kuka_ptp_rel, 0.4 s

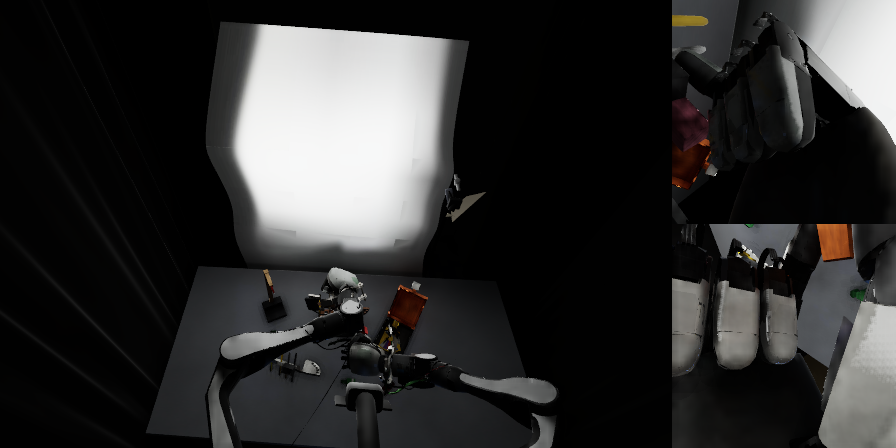R joints -41 -64 57 -58 29 -81, 431 -50 98, 45 9 -89, 7 -100 -7, 19, tips 32 97 74, 33 51 79, 25 75 10, 40 75 -2, 55 74 -17. L joints 7 -98 80 69 70 -1, 534 36 173, 4 -29 -96, 100 10 2, 21, tips 35 -97 68, 35 -48 71, 16 -73 11, 30 -72 -4, 44 -72 -18. Camera -44 45 1166, 68 1 -73, 5 -100 3

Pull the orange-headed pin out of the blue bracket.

R: PTP_REL {A1 -0.30, A2 0.12, A3 -0.29, A4 0.41, A5 -0.01, A6 -0.46}
R: GRIP(1.6)
L: PTP_REL {A1 -0.30, A2 0.00, A3 -0.07, A4 -0.24, A5 -0.07, A6 -0.15}
L: GRIP(7.5)
